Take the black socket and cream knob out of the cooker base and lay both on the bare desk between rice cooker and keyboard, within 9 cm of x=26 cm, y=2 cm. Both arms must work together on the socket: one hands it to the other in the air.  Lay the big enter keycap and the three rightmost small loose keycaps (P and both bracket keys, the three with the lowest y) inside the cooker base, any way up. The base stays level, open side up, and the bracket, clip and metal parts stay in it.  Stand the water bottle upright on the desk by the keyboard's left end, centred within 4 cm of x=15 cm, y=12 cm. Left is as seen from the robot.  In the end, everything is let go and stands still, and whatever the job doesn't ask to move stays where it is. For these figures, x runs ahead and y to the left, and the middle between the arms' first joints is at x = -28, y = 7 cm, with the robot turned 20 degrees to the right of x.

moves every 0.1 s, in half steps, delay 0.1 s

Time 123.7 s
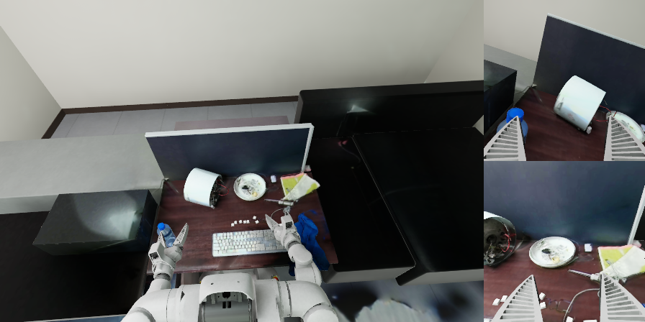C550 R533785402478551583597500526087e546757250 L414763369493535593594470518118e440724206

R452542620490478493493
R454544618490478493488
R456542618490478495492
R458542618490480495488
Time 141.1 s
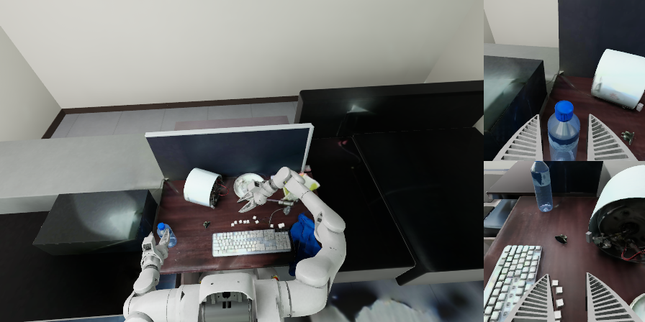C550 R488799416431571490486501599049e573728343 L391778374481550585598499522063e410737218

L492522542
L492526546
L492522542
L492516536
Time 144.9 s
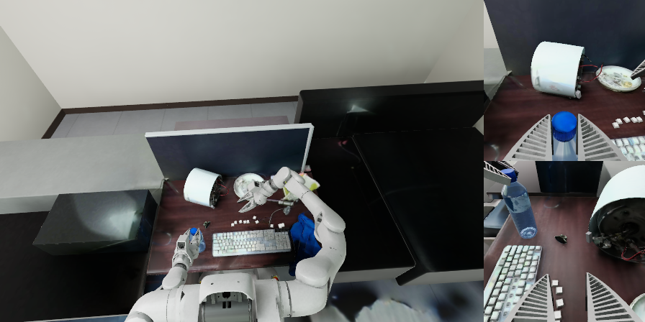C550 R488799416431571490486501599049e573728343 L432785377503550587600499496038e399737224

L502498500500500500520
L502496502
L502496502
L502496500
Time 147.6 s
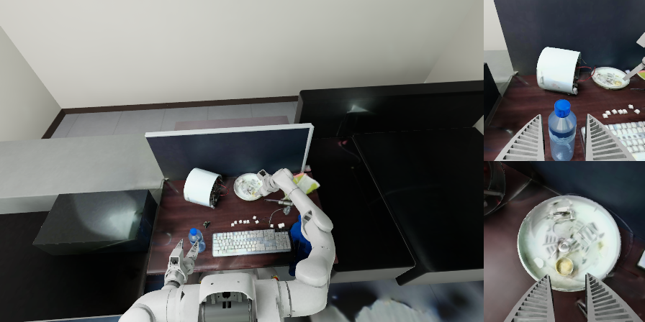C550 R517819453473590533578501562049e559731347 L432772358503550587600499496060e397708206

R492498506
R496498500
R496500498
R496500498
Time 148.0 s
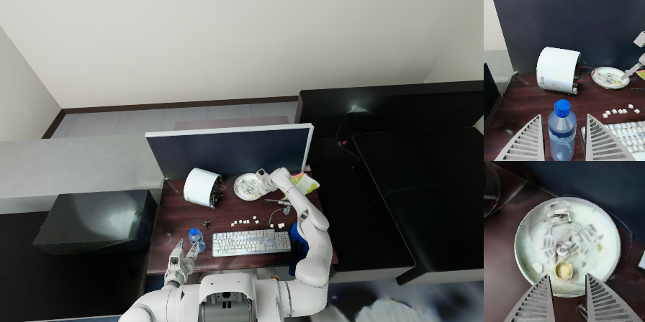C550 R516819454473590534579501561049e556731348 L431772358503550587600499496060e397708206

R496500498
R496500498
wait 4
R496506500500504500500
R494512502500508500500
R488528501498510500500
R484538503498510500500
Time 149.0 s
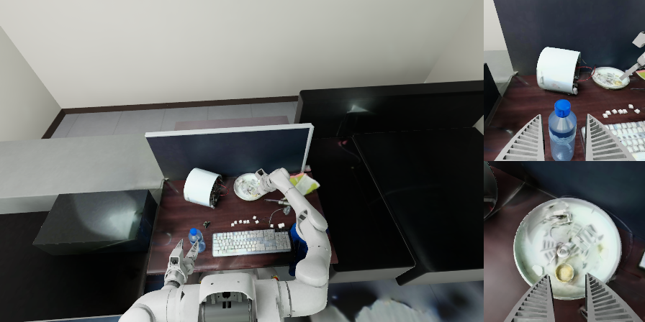C550 R515821455475590535582501558049e553732348 L431772358503550587600499496060e397708206

R480542509500508500500
R481542513
R489534515
R493522516
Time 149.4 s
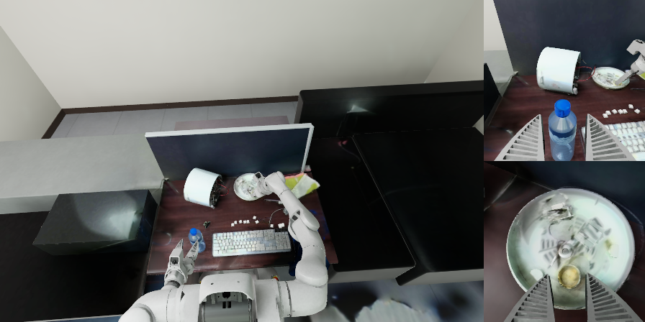C550 R512830456476591535584502554049e546732348 L431772358503550587600499496060e397708206

R495508514
R499504510
R502500508502500498478
R504498506502500498478
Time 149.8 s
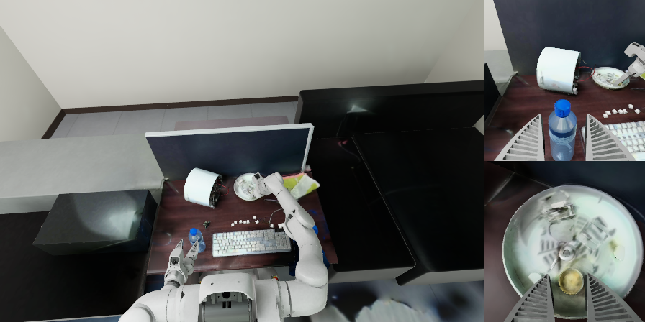C550 R511832457476590535584502554037e542731349 L431772358503550587600499496060e397708206

R504496506502500498490
R506498504500500498493
R506500502500500498493
R504498504500500500493
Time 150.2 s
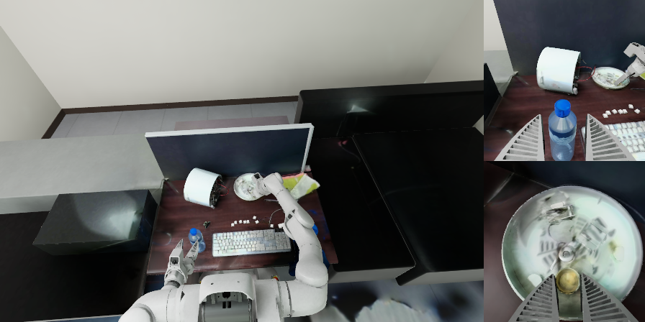C550 R510832457476590535584502554034e542731349 L431772358503550587600499496060e397708206

R506498504
R506496506
R504496506
R504496506
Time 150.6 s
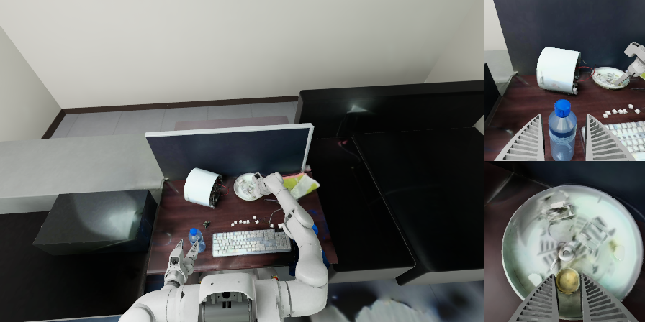C550 R511832457475590535584502553034e542731349 L431772358503550587600499496060e397708206

R504498504
R504498504
R504498504
R508500504
R508500504
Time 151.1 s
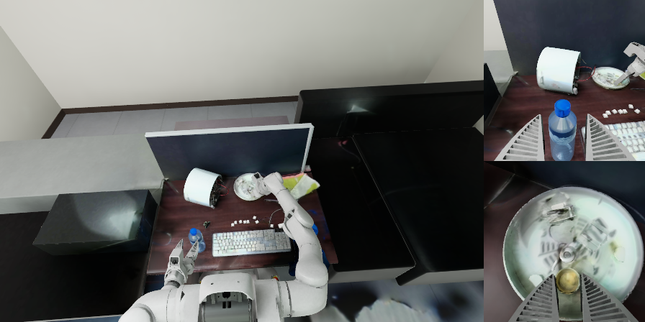C550 R510832457475590535584502554034e542731349 L431772358503550587600499496060e397708206

R506498504
R504498504
R504498504
R504498504
R504488504502498498504
R504478504
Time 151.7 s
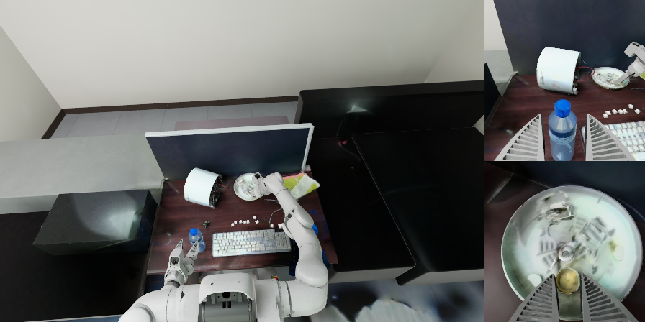C550 R510831458475590535584502554034e543731349 L431772358503550587600499496060e397708206

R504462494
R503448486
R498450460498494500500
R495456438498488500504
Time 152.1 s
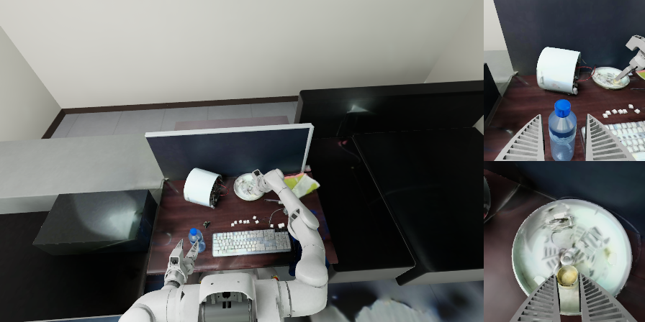C550 R509821455475590536583501556026e549733347 L431772358503550587600499496060e397708206

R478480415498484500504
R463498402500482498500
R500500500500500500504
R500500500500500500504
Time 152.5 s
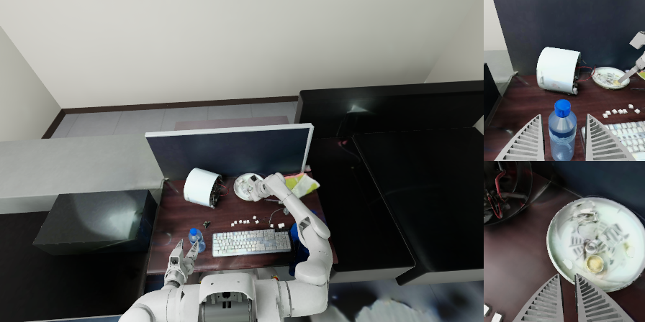C550 R506819443472590533578502562018e557737342 L431772358503550587600499496060e397708206

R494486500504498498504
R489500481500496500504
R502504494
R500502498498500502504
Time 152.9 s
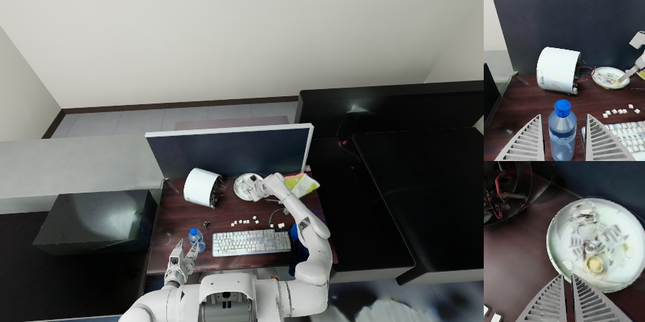C550 R505817444473590534578499563009e557737342 L431772358503550587600499496060e397708206

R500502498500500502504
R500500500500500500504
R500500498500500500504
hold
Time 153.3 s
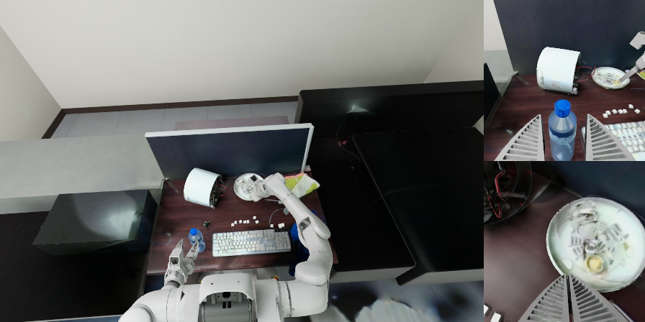C550 R505817444472590534578500563000e557737342 L431772358503550587600499496060e397708206

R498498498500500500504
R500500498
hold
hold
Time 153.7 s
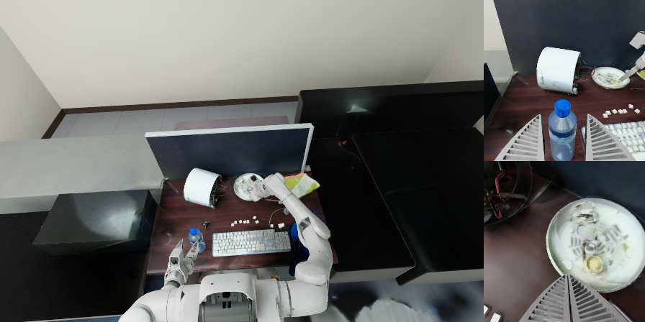C550 R505817444473590534577499563000e557737342 L431772358503550587600499496060e397708206

R504504504498502502540
R510506509498502502540
R517506527502502502536
R528510539502502502515
R539518550502502502506
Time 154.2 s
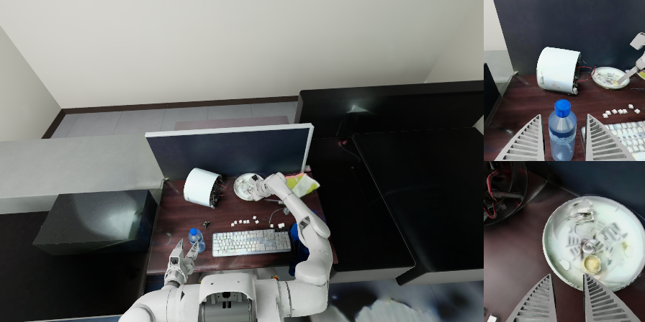C550 R508820447471590534578502562048e556736344 L431772358503550587600499496060e397708206

R537518554
R521524549504502500500
R506530542
R492536530
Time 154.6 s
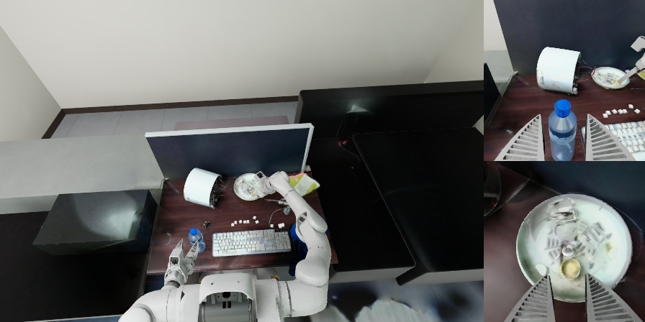C550 R513825454471589535579502561049e554733347 L431772358503550587600499496060e397708206

R485532523
R485524517
R487516513
R491508512
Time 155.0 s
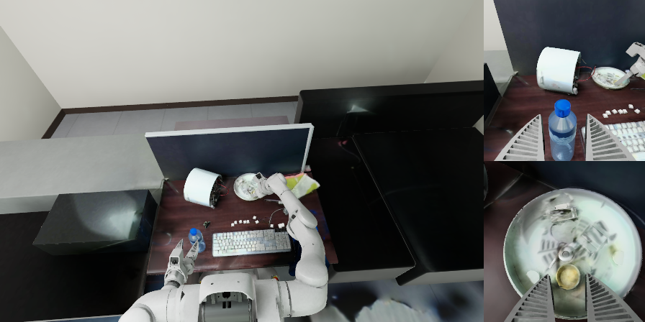C550 R511832458471589535579502561049e545731349 L431772358503550587600499496060e397708206

R494502508
R498502504
hold
hold
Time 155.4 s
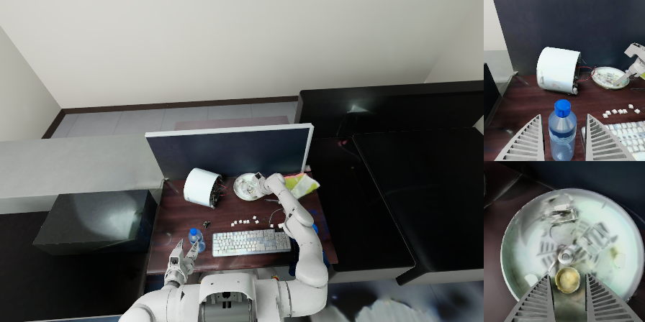C550 R510832459471589535579502561049e542730350 L431772358503550587600499496060e397708206

hold
hold
R500500502500500500494
R498500504500500500494
R496500504500498500488
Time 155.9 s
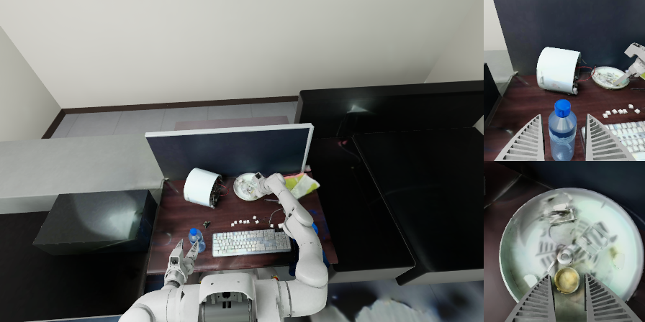C550 R511832459471589535580502560042e541730350 L431772358503550587600499496060e397708206

R496500504500498500488
R498500502500500498488
R500500502500500498488
R500490500500498498494
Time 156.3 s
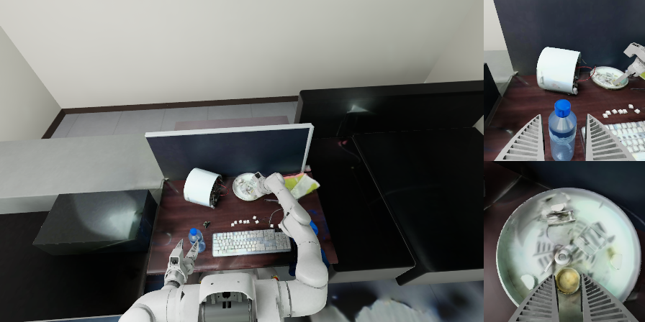C550 R510832460471589535580502560035e540729350 L431772358503550587600499496060e397708206

R502482500500498500494
R504464496500500500494
R506450492500500500504
R502448466500496498500
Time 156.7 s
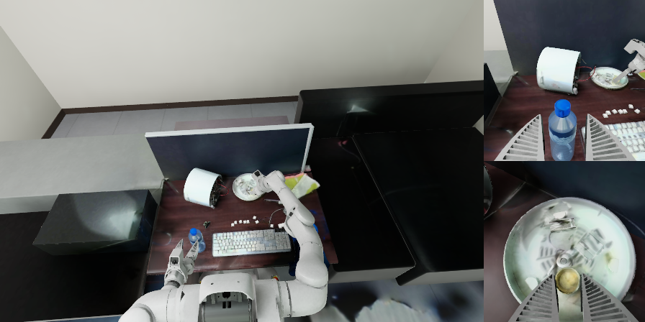C550 R509825460470589535579502562035e546730349 L431772358503550587600499496060e397708206

R503452444500494498500
R486476413498488500500
R473496396498486500500
R443512397498484500500
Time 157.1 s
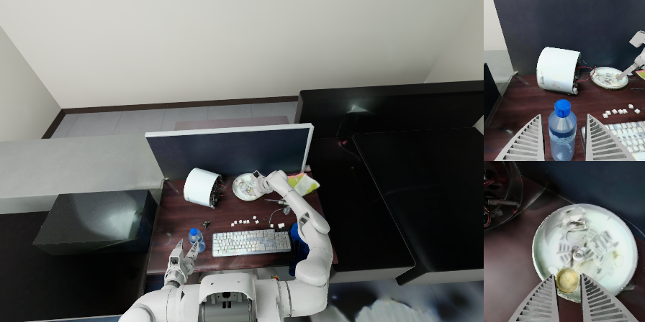C550 R505817446468588534574501567035e557735344 L431772358503550587600499496060e397708206

R421522404498482498500
R396522417498482500500
R380522422498482502500
R374524423498482502500
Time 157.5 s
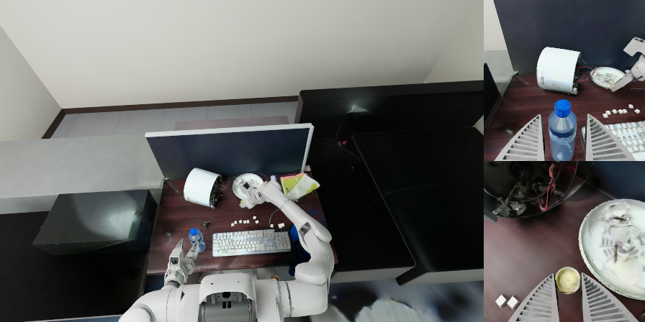C550 R487821430465589530566501575035e556742338 L431772358503550587600499496060e397708206

R374522425498482500500
R381522430500484500500
R387522436500484500500
R413528447500488500500e464506496
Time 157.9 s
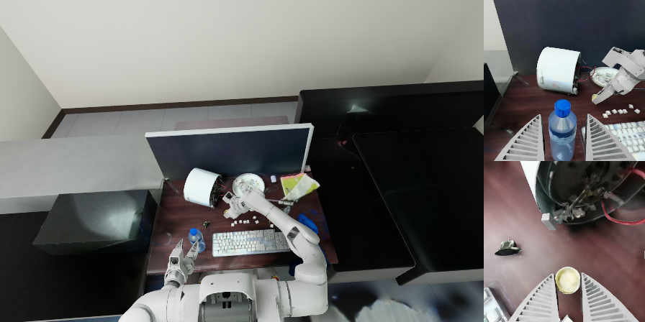C550 R463825416461589525557502582035e547745336 L431772358503550587600499496060e397708206

R436528465500492500500e476502499
R466522490
R482522497
R494518502
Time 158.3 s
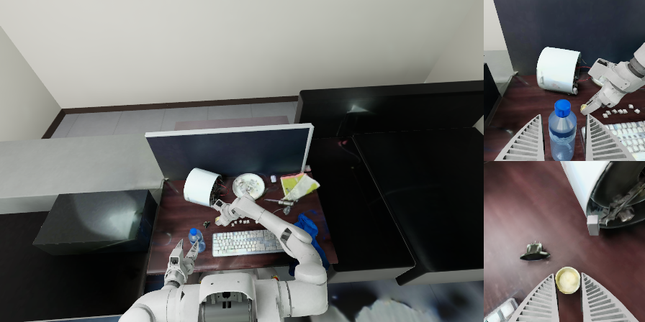C550 R455831412461589523554502584035e543746335 L431772358503550587600499496060e397708206

R498514500
R500508500502498500516
R500504498502498500516e508496504
R502502500500500500511
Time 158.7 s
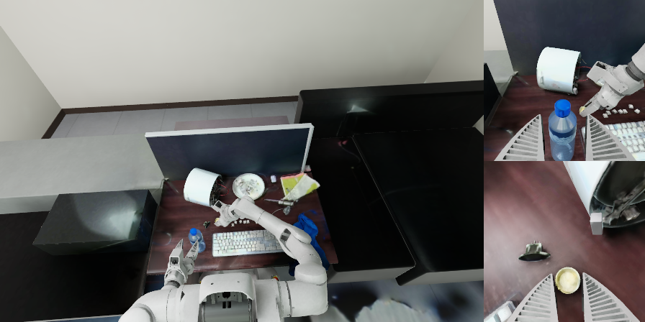C550 R455833411460589523554502584043e542747334 L431772358503550587600499496060e397708206

R502498506
R500498506
R498498502
R496498500
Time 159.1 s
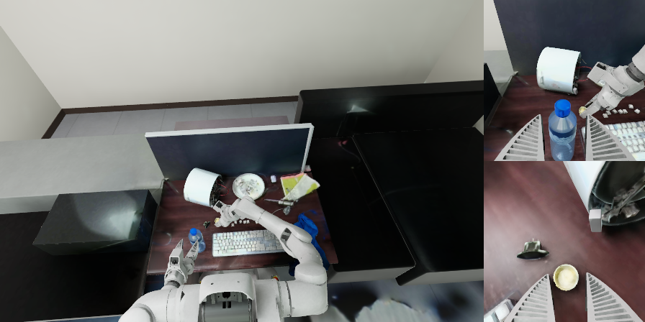C550 R456833412461589523554502584049e543746335 L431772358503550587600499496060e397708206

R496498500
R496498500
R496498500
R496498500
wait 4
R500488500
R502478500
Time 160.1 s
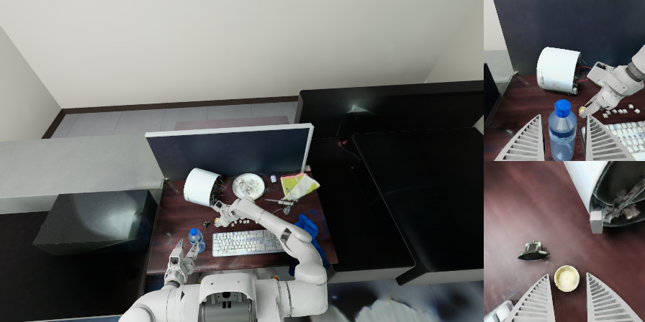C550 R455832411460589523554502584049e543746335 L431772358503550587600499496060e397708206

R520464501498504498500
R538456500498508496500
R572464496494514494505
R597478485490520493505e540500496
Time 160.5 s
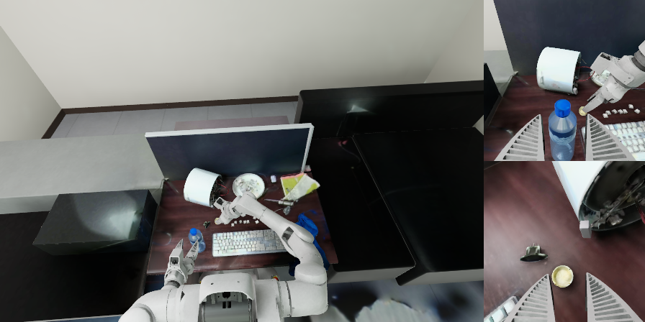C550 R461823412462590524558502581051e547745336 L431772358503550587600499496060e397708206

R623496484487528489505e566488505
R643504491487530487500
R656502504489534485500
R654502502489534487500
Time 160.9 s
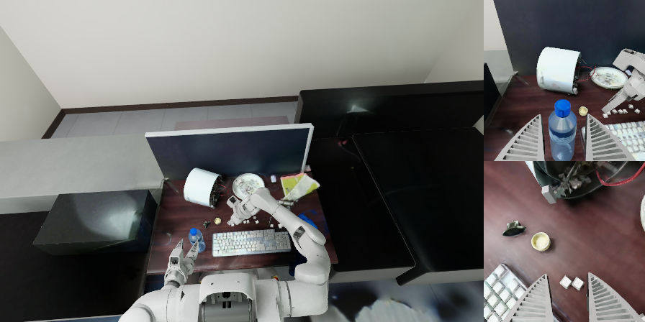C550 R484822409472594522573506568054e557743336 L431772358503550587600499496060e397708206

R649506494487532487500e567484491
R651508492487532487500e567480491
R648504498487532487506
R646500498487534487506
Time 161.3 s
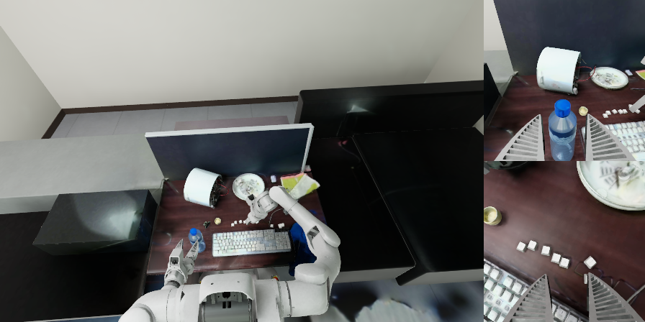C550 R511823406484597516587506550057e569740334 L431772358503550587600499496060e397708206

R646500498489534489506
R646498500489534489500e571456492
R632500495489530489500e564452497
R622490506493528490500
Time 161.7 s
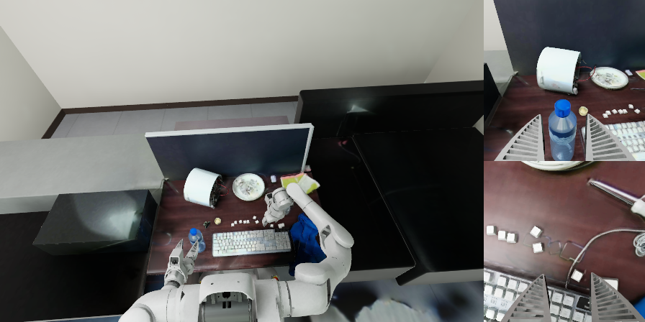C550 R537824403493599509596504529062e579735333 L431772358503550587600499496060e397708206

R586492506496518492500
R558498501496512494500
R526500499498506498500e518478503
R514496505e514482503
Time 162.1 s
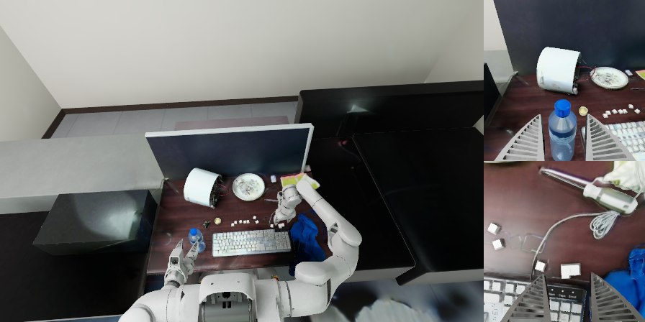C550 R549824403497600506598501520062e585730332 L431772358503550587600499496060e397708206

R508492508
R506496504
R504500502
hold
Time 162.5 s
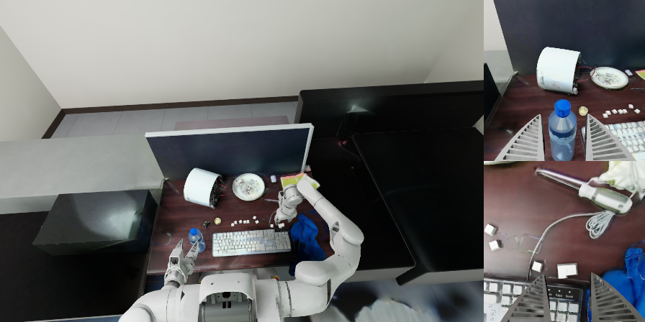C550 R549823403497600507598501520062e586728333 L431772358503550587600499496060e397708206

R504500502
R504500502
R504500502
R504500502
R504500502
R504500502
R504500502
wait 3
R500514504500496500494
R498530508500492500494
R494542500498494500488
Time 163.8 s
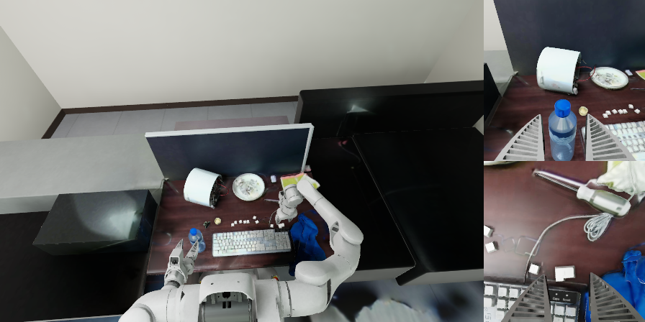C550 R550825405498600508598500522055e585729333 L431772358503550587600499496060e397708206

R492548494498498502491e498498502
R494540494498500502495e508490502
R502520508
R501508510
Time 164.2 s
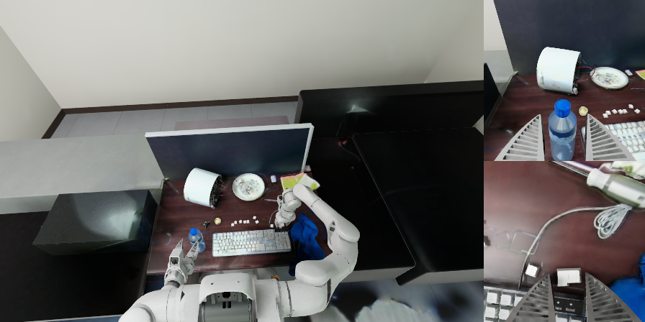C550 R549833405497600507597501522046e584729333 L431772358503550587600499496060e397708206

R498512500
R498508498e506490502
R498506496e508490502
R500500500
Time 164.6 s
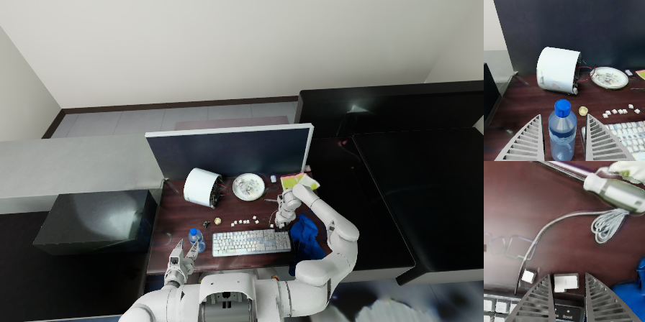C550 R550834405498600507597501523046e584729334 L431772358503550587600499496060e397708206

R500500500
R502492498
R500492498
R496494496
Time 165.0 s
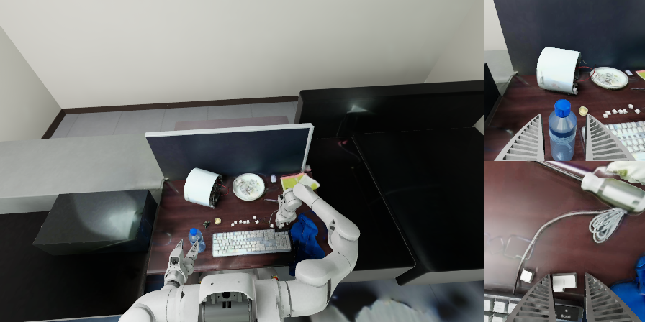C550 R550833405498600507597501522046e585728334 L431772358503550587600499496060e397708206

R496498496
R496498496
R496498496
R492498496
R488498493
R488502493
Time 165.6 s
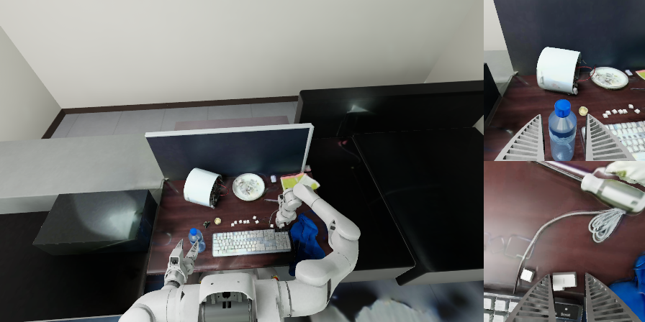C550 R550833405498600507597501522046e585728334 L431772358503550587600499496060e397708206

R490504495e508486504
R492508494e510484505
R500500500500500500500
R500500500500500500500
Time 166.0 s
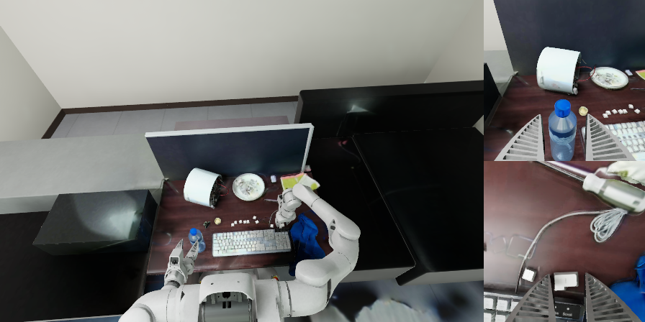C550 R550834404498600507597500522046e585727334 L431772358503550587600499496060e397708206

R500496504
R500496504
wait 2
R500498502500500500495
R500498502500500500495
R500498500500500500489
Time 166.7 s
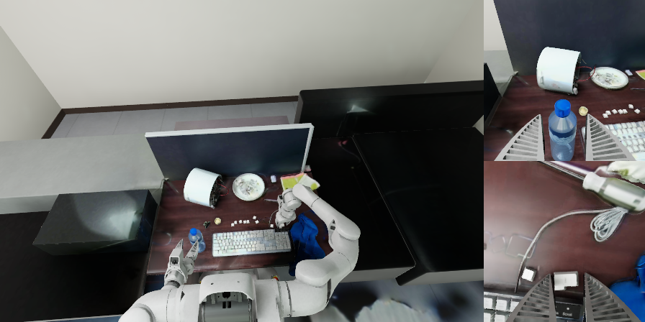C550 R550833405498600507597500522040e585727334 L431772358503550587600499496060e397708206

R498498500500500500489
R498498500500500500489
R496498500500500500489
R496500500500500502489
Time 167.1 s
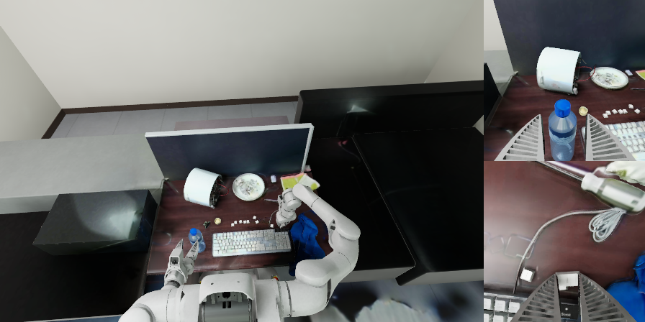C550 R551833405499600508597499522026e585727334 L431772358503550587600499496060e397708206

R494500498500500502489
R498500498500500500495
R500500498500500500495
R496490500500500500495
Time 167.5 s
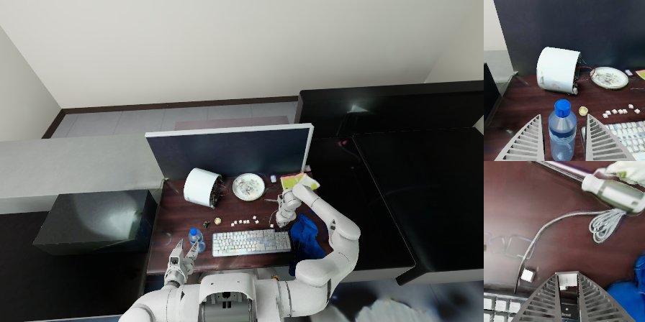C550 R550833405498600508597500522025e585727334 L431772358503550587600499496060e397708206

R496480500500500502505
R483466521504500502500
R476458539506502502500
R452458574514502505500e484474533
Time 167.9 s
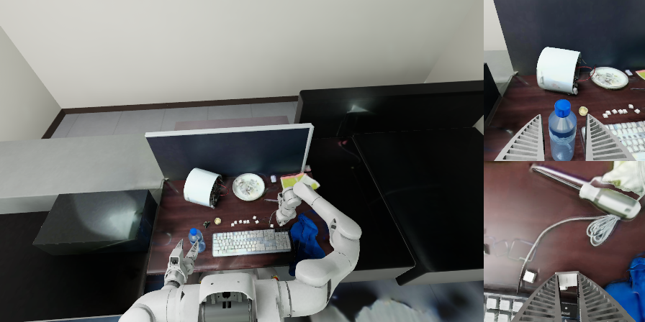C550 R549828409498599510598500522025e584725336 L431772358503550587600499496060e397708206

R441462599518504505500e472478541
R431462627524504505490
R425470630524504505495
R419478626524504505493
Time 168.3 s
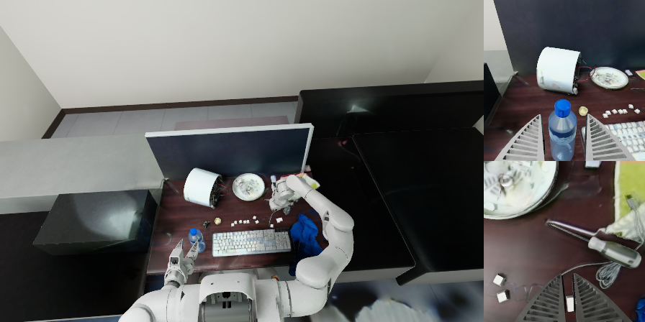C550 R538822431496597524598499519009e579723342 L431772358503550587600499496060e397708206

R500500500500500500495
R500500500500500500495
R505502512
R483496519
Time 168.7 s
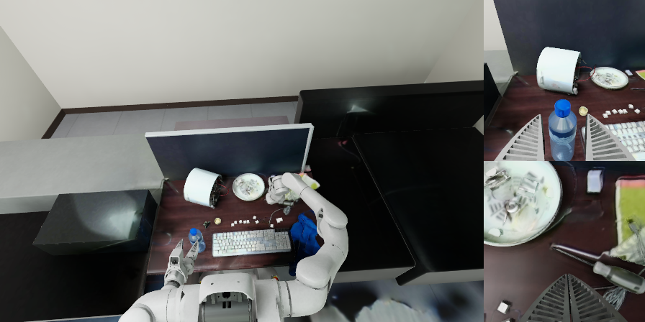C550 R535821437496596528598499518000e575723345 L431772358503550587600499496060e397708206

R494498504
R496500502
R496500502
hold
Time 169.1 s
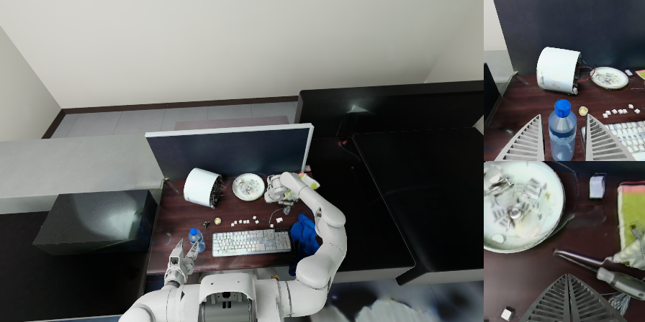C550 R535821437496596528598499518000e574723346 L431772358503550587600499496060e397708206

hold
R502500492498498500540
R507502484496498500540
R518504463490496497535
R525508445484496499514
R536510430480494497509
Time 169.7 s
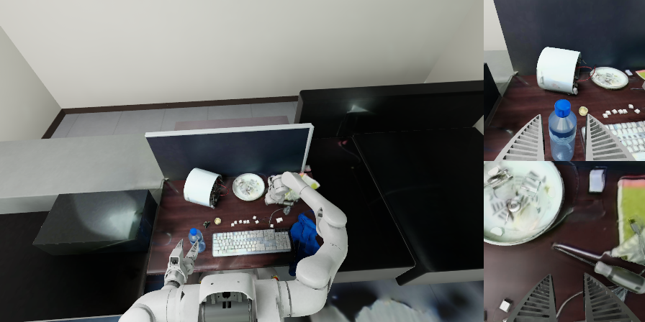C550 R537821432496597523598499520047e575723345 L431772358503550587600499496060e397708206

R542510422478492497505
R540510428480492497500
R533508436482494499500
R523506451486496499500e516480501
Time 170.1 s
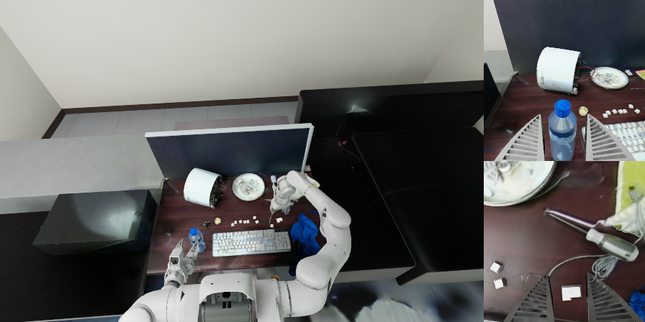C550 R545823418497599510597500525051e578721344 L431772358503550587600499496060e397708206

R516504467490498499500e514476503
R506492494
R498492502
R496500496
